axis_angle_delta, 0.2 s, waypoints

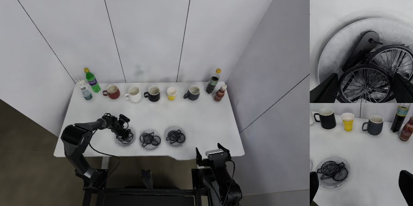R 102 -285 273, 88 12 -47, 17 -98 8, 100. L 256 178 26, 1 -14 -99, -57 -81 11, 66. Camera -122 -43 1077, 51 1 -86, 1 -100 -1

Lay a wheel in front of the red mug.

left position: -0.2 0.2 1.1; rotation: 0.97 0.23 0.01 0.4; gripper: 6.1
